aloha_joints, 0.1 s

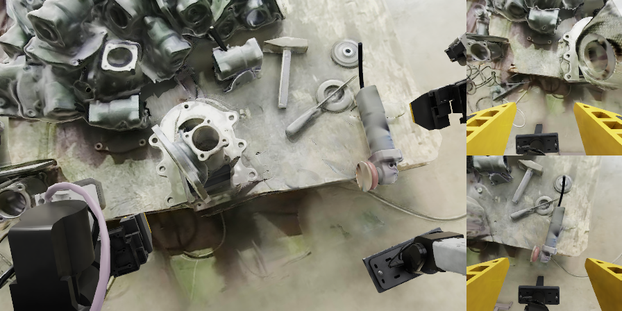R joints -13 76 97 -84 -6 -11, 270 -351 308, 45 2 -89, 0 -100 -2, 94. L joints -17 71 92 -81 -7 -12, 256 250 311, 51 -3 -86, -7 -100 -1, 70. Camera 151 86 807, 29 -11 -95, -35 -94 0
[-0.303, 1.247, 1.612, -1.420, -0.117, -0.202, 0.75, -0.219, 1.333, 1.688, -1.473, -0.106, -0.185, 1.00]

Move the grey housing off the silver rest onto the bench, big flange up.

[-0.544, 1.257, 1.618, -1.421, -0.311, -0.506, 0.69, -0.219, 1.333, 1.688, -1.473, -0.106, -0.185, 1.00]
